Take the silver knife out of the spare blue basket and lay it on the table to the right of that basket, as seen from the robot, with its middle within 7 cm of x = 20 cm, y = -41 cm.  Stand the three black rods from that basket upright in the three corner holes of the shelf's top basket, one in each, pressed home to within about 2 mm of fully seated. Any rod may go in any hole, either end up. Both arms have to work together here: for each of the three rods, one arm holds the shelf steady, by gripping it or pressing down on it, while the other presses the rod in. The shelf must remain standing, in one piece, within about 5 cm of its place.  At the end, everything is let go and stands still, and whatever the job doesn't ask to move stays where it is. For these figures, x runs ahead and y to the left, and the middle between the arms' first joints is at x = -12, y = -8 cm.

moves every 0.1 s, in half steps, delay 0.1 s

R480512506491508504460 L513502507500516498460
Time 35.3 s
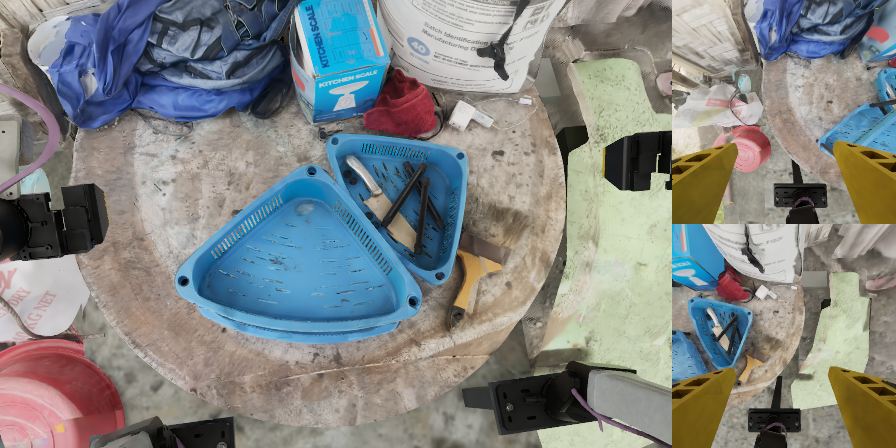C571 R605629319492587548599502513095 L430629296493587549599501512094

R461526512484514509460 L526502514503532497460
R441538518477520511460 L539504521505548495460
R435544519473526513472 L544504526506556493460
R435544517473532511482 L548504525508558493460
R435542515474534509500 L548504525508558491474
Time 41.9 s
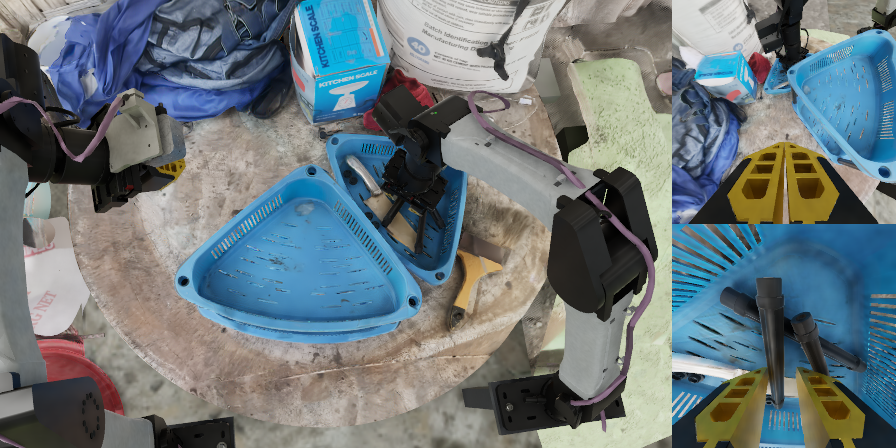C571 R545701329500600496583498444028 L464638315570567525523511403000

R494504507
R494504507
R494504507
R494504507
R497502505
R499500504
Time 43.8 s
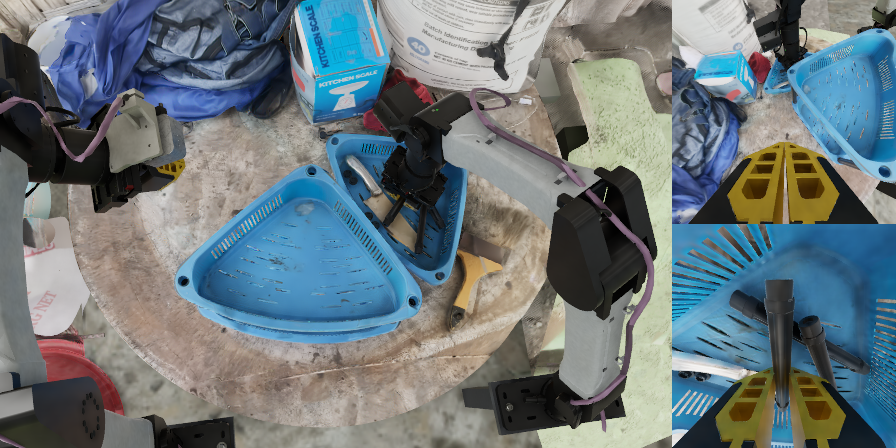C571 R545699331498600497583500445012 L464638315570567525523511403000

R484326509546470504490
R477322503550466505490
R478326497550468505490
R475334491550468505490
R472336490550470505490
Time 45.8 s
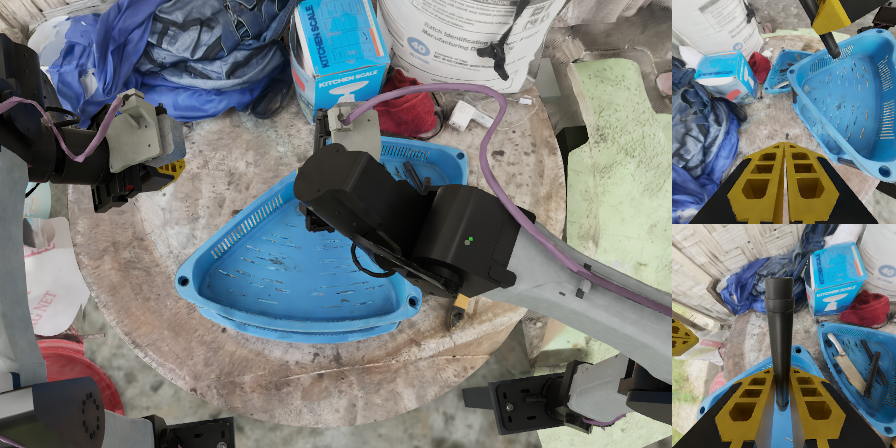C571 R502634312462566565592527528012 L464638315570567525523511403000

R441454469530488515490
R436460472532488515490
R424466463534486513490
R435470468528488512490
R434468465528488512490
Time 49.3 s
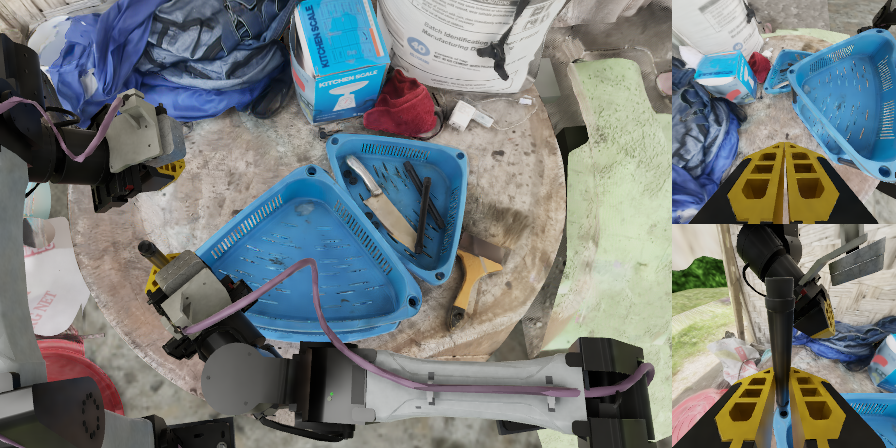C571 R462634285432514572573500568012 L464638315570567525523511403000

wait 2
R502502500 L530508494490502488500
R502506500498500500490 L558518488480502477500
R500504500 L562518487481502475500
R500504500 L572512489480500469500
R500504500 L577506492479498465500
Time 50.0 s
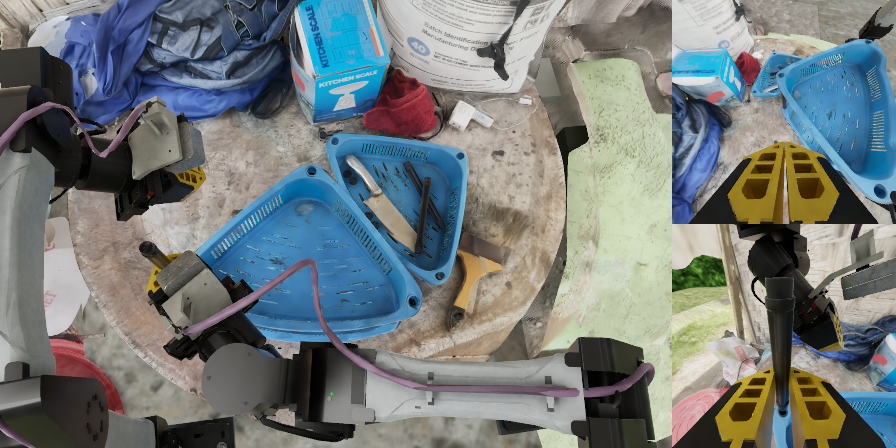C571 R462635285432514572573499568012 L470643312575564517522500402000

R500504500 L569500494484498468500
R500506500 L573502493481498465500
R500506500 L577504494478498460500
R500508500 L562514495484498468500
R500508502 L545518501492498478500
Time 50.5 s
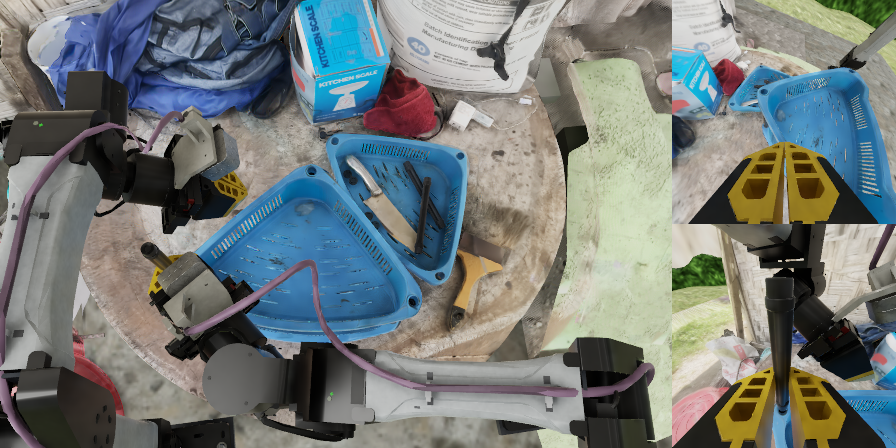C571 R462636285433515572573499568012 L484648309585553507520480404000

R498508502 L523514509501498486500
R498508502 L512510511506498489500
R498514502 L507508506504500493500
R498522502 L502516502500500500500
R498524502 L498528498492500507500
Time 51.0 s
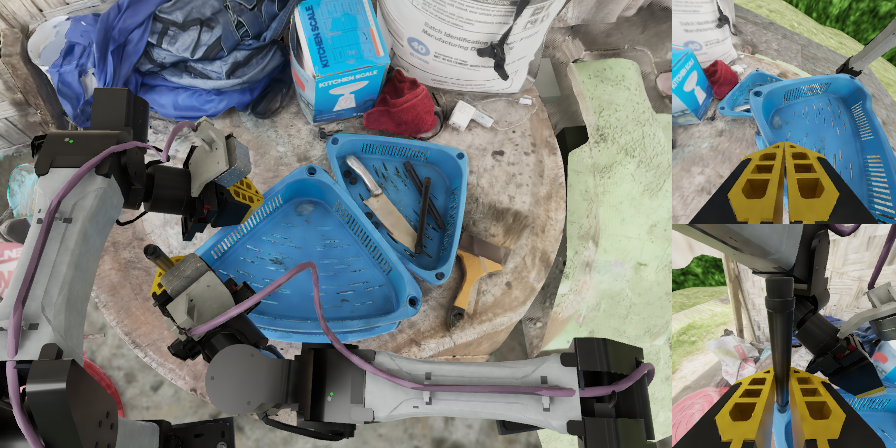C571 R463638285432514572573499568012 L487652309588547507520477405000

R496520501 L495536495490500510500
R496520501 L495540495489500512500
R496526501497500495490 L495540495489500512500
R496532501497500493490 L495540495489500512500
R496538501496500491490 L495538495489500512500
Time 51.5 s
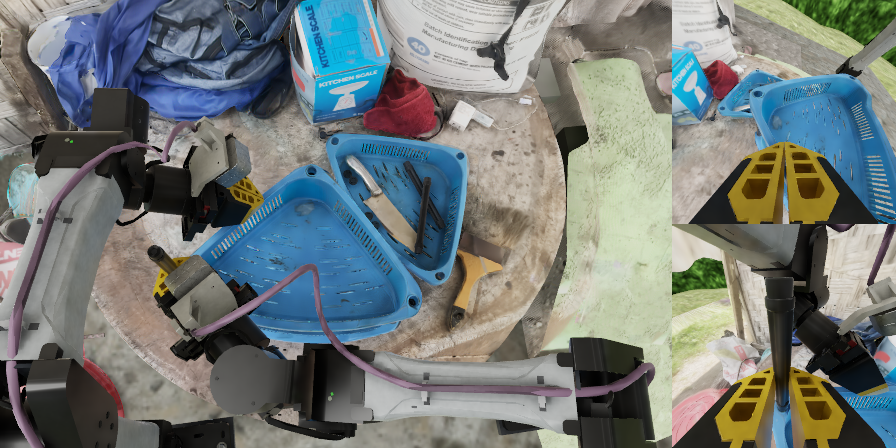C571 R463638285432513572573500568012 L487652309588547507520477405000

R496544501496500489490 L495538495489500512500
R496550499497498485490 L495538495489500512500
R496550499497498485490 L495540495489500512500
R496550499497498485490 L495538495489500512500
R496550499497498485490 L495538495489500512500
R496550499499498485490 L495538495489500512500
R496550499499498485490 L495538495489500512500
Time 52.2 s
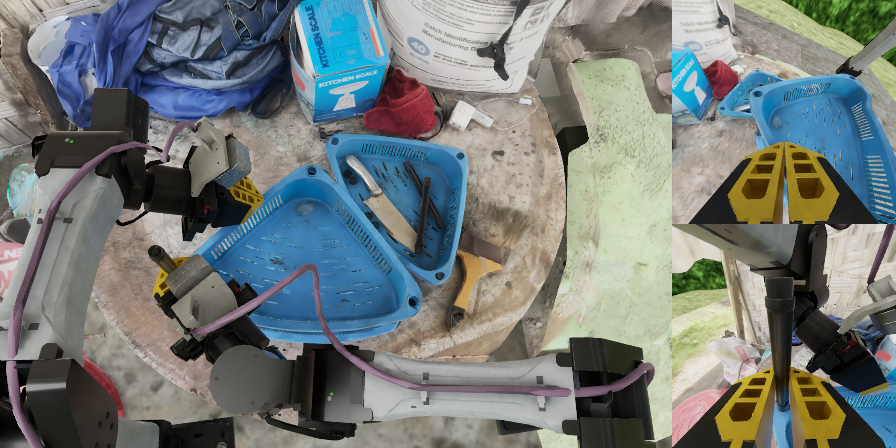C571 R463639285432513572573501568012 L487653309588547507520477405000

R496548499499498485490 L495538495489500512500
R498546500497498483490 L495538495489500512500
R500536498499498485490 L495538495489500512500
R502526498499500487490 L495538495489500512500
R500526498499500487490 L495538495489500512500
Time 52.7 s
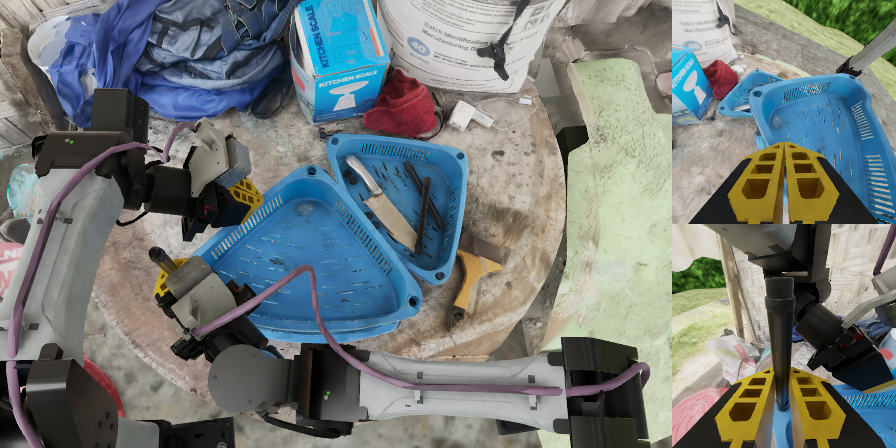C571 R462641285432514572573501568012 L487653309588547507520477405000

R502550498498498481490 L495538495489500512500
R502572498498498473490 L495538495489500512500
R507602497496498462490 L495538495489500512500
R511632496496496452490 L495538495489500512500
R513642497495496448490 L495538495489500512500
R513640497497498448490 L495538497489500512500
R513634497496498450490 L495538497489500512500
R513634497496498450490 L495538497489500512500
R513634497496498450490 L495538497489500512500
R509598498498498463490 L495538497489500512500
R504560499499498477490 L495538497489500512500
R502524500498500489490 L495538497489500512500
R502488502500500502490 L495538497489500512500
R500490500 L495538497489500512500
R500494500 L495538497489500512500
R500496500 L495538497489500512500
R500496500 L495538497489500512500
R500494500 L495538497489500512500
R500496500 L495538497489500512500
R500496500 L495538497489500512500
R500496500 L495538497489500512500
R502494500500500500524 L495538497489500512500
R502492500500500500524 L495538497489500512500
R502486498500500500519 L495538497489500512500
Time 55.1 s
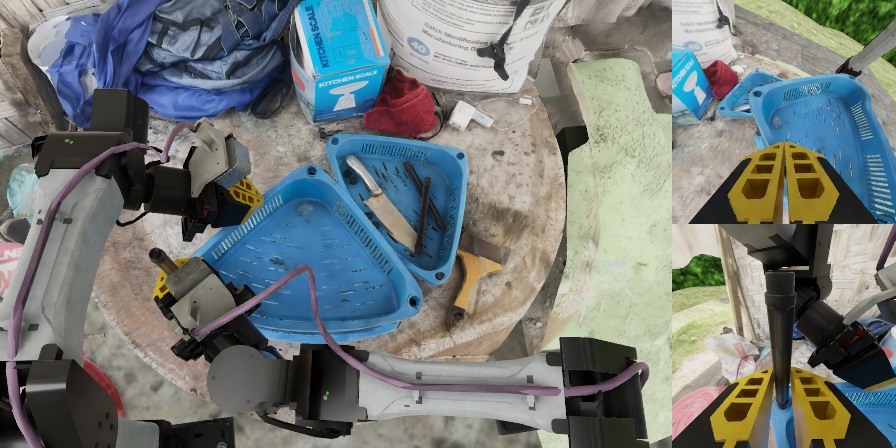C571 R462643285433516572573499568025 L487652309588547507520477405000

R502468498500500510500 L495538497489500512500
R508454491499502514500 L495538497489500512500
R514444485496502518500 L495538497489500512500
R526440485486504517500 L495538497489500512500
R537430488475508519500 L495538497489500512500
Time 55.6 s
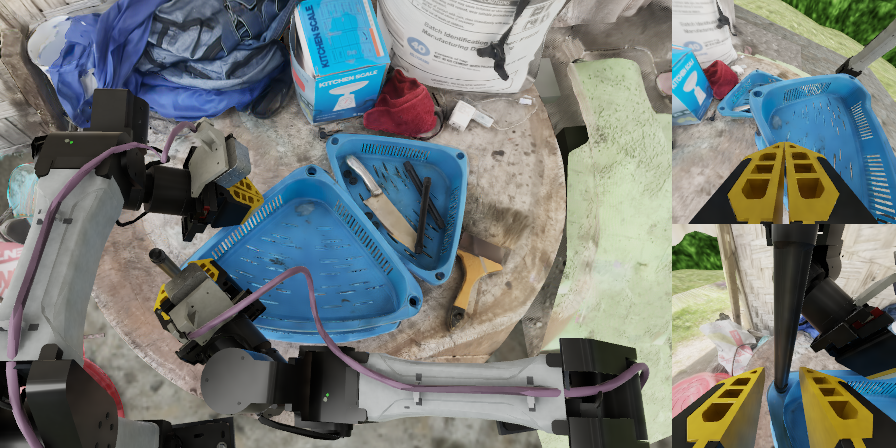C571 R463648284434524571572494569035 L487652309588547507520477405000

R562422507463514521500 L495540497489500512500
R579416523457518521500 L495538497489500512500
R560416523466514523500 L495540497489500512500
R562424534469516522500 L495540497489500512500
R565438539470516516500 L495538497489500512500
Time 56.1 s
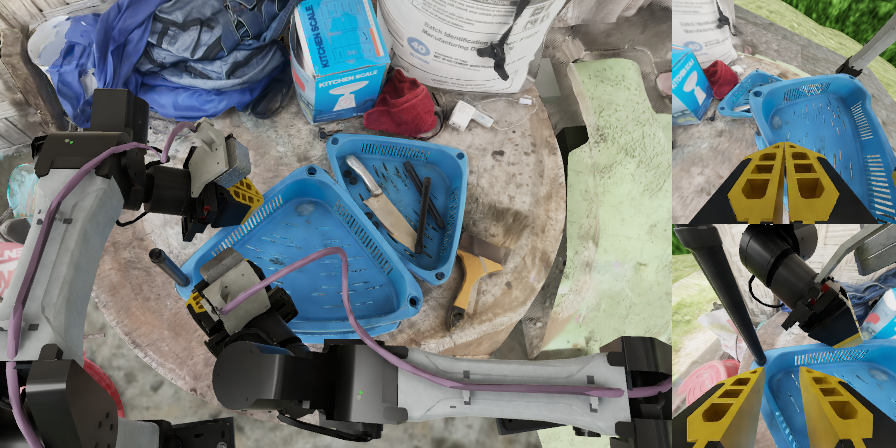C571 R475647284440541569577505564035 L487652309588547507520477405000

R569444539470516514500 L495540497489500512500
R575436543472518515493 L495538497489500512500
R575430543474518517493 L495540497489500512500
R577432543474516517500 L495538497489500512500
R553434530482512519500 L495540497489500512500
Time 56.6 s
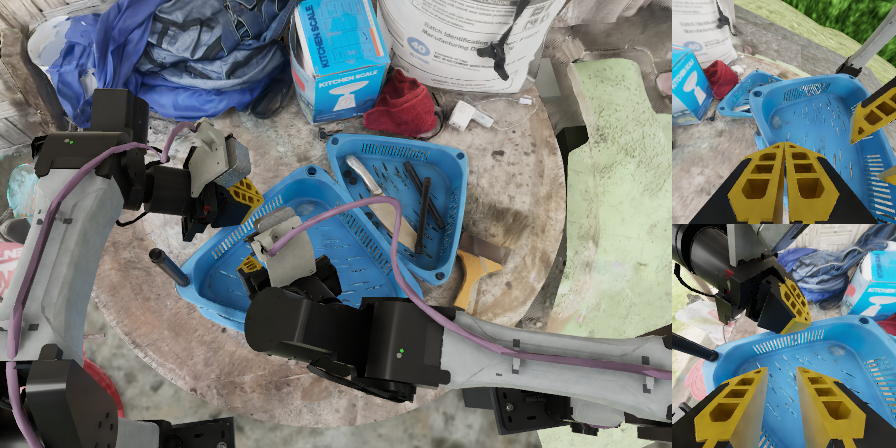C571 R490649293452559565584511553029 L487652309588547507520477405000

R553438530482512517500 L495538497489500512500
R554444532483512515500 L495538497489500512500
R565446539479514514500 L495540497489500512500
R550440535486512517500 L495538497489500512500
R548440533486512517500 L495538497489500512500
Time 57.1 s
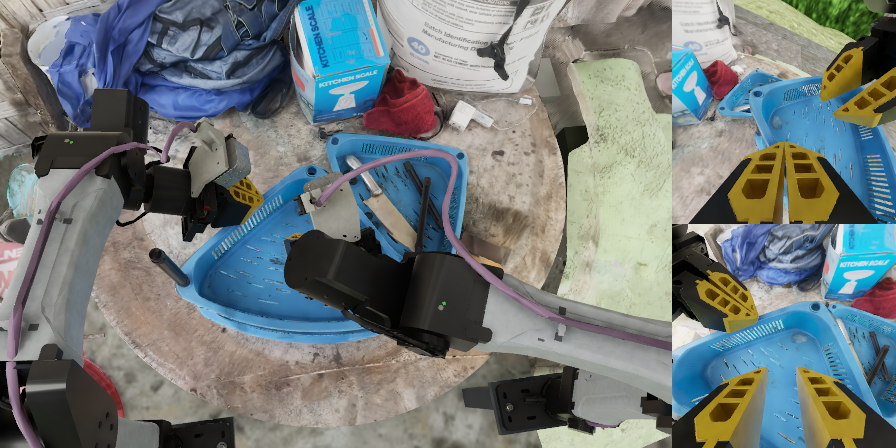C571 R504650300462572558590514541029 L487652309588547507520477405000

R551446531486512515500 L495538497489500512500
R559452537483512513500 L495538497489500512500
R548448533490510516500 L495540497489500512500
R547452530491510514500 L495538497489500512500
R549460531489510514500 L495540497489500512500
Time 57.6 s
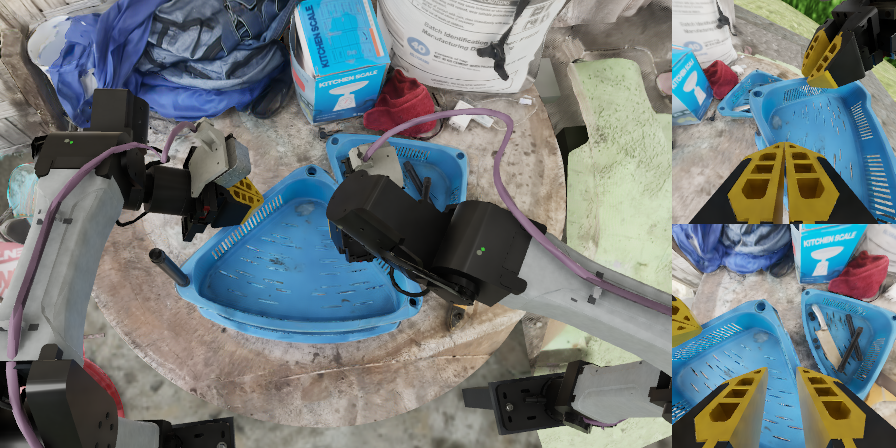C571 R517651306471582550594515529029 L487652309588547507520477405000

R558468537485512511500 L495540497489500512500
R542462534493510513500 L495538497489500512500
R538468531494510511500 L495538497489500512500
R539476529492508510500 L495540497489500512500
R548486535488510508500 L495540497489500512500
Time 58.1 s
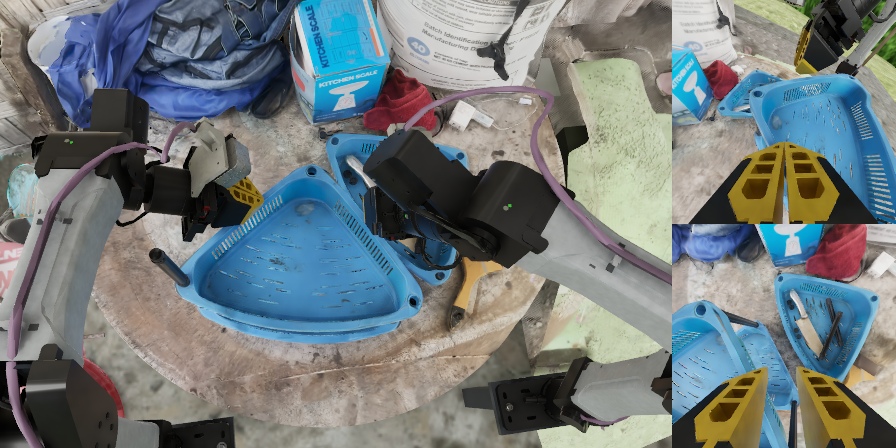C571 R530655310479590539597515518029 L487652309588547507520477405000

R552500542487512505500 L495540497489500512500
R545516536483510503500 L495540497489500512500
R534526530484506501500 L495538497489500512500
R531542527480506498500 L495538497489500512500
R531550527478506495500 L495538497489500512500
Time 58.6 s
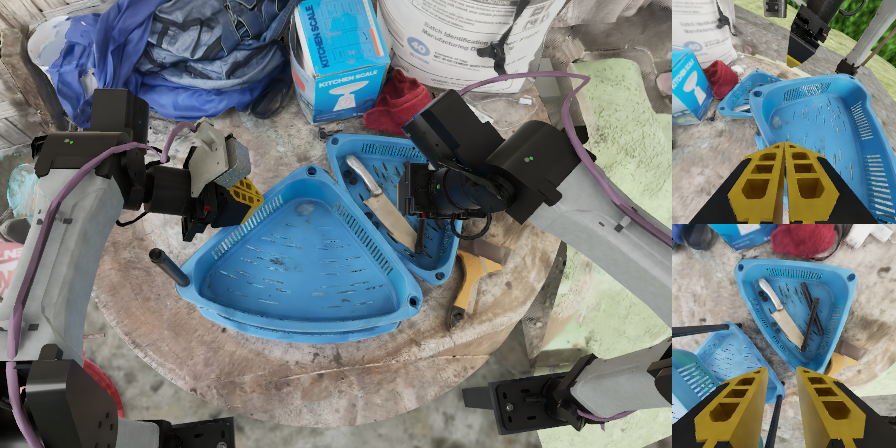C571 R543661315487596524599513503029 L487652309588547507520477405000

R528548524482504496500 L495540497489500512500
R524556522480506496500 L495540497489500512500
R521558519478506495500 L495540497489500512500
R515552517482506498500 L495538497489500512500
R509548516482506498500 L495540497489500512500
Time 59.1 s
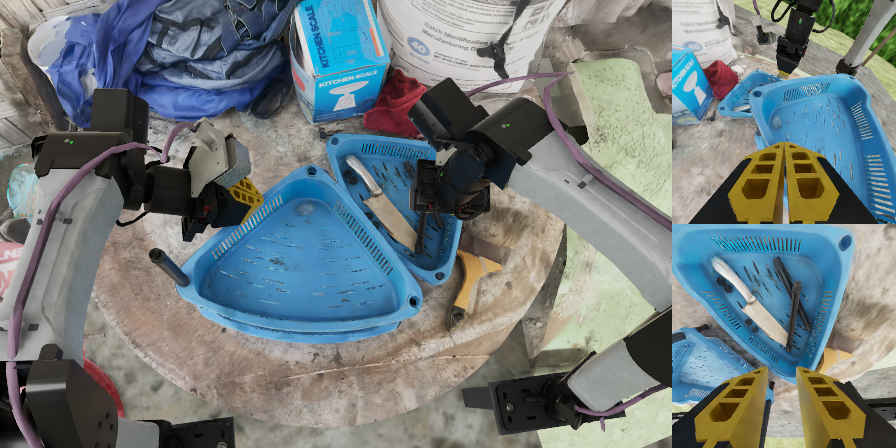C571 R550674317495600505600505492029 L487652309588547507520477405000

R501538513487506501500 L495538497489500512500
R499532514489506502500 L495538497489500512500
R497524516493506503500 L495538497489500512500
R496516518497506503500 L495538497489500512500
R492510519501504504500 L495538497489500512500
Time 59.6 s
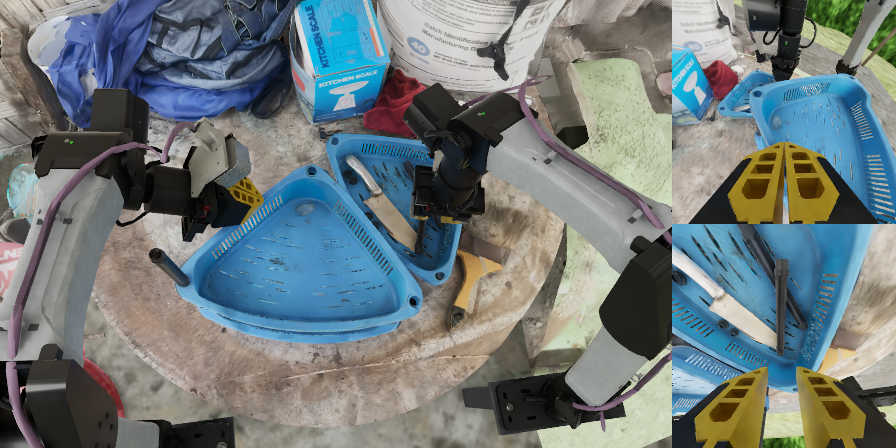C571 R553684316499599489599499487029 L487652309588547507520477405000

R489506522505504505500 L495540497489500512500
R489506522507502506500 L495540497489500512500
R491508525507502504500 L495538497489500512500
R491512525509502504500 L495540497489500512500
R491510525509502504500 L495538495489500512500
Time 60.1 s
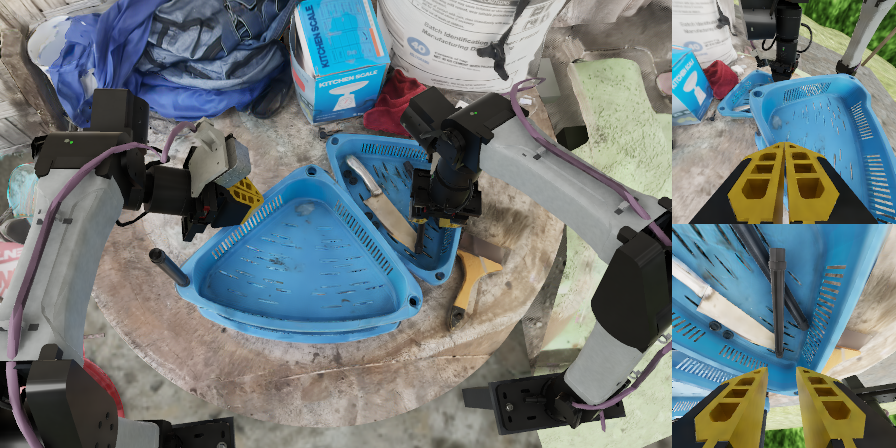C571 R553687316500599485599498486029 L487652309588547507520477405000

R491504525511502506500 L495540497489500512500
R491502525511500506500 L495540497489500512500
R491502525511500506500 L495540497489500512500
R493500525511500506500 L495538497489500512500
R493500525511500504500 L495538497489500512500
